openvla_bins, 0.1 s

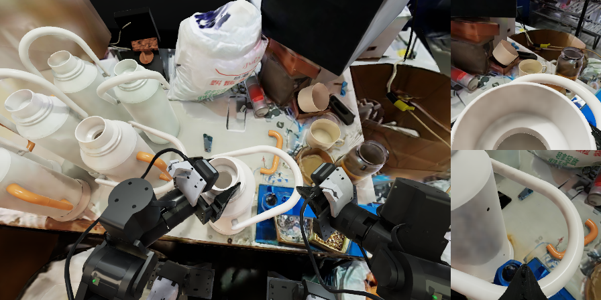R 164 89 450, -50 -31 81, 77 -59 25, 0. L -3 51 431, 75 -45 48, 65 65 -40, 71. Camera 781, -6 -44 -90

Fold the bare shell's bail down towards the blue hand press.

128 128 128 128 128 128 0 128 128 128 128 128 128 83
